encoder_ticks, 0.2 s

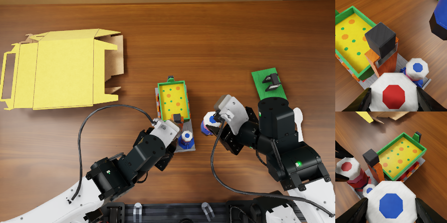R joints 17 50 46 -40 -25 -23, 227 -102 222, 49 59 -64, 77 -63 0, 44. L joints -53 60 31 -13 -11 -9, 207 20 142, 59 -49 -65, -64 -77 0, 44. Camera 28 21 917, 31 0 -95, -1 -100 0
2240,2617,2573,1592,1768,1782,44,1450,2726,2401,1903,1920,1944,44

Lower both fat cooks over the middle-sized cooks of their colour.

2240,2617,2573,1592,1768,1782,33,1447,2732,2376,1934,1913,1939,33
